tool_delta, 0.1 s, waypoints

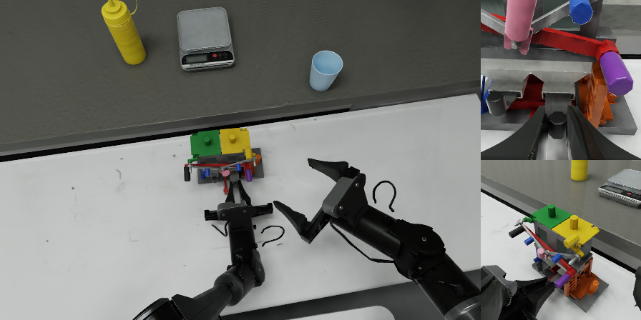R 107 561 183, -72 36 60, 64 1 77, 98. L -12 741 235, -11 27 96, 99 1 11, 12. Camera 794, 0 92 38, 100 0 0

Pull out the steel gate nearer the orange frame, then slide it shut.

R499500500499500500501 L498499494499501500488
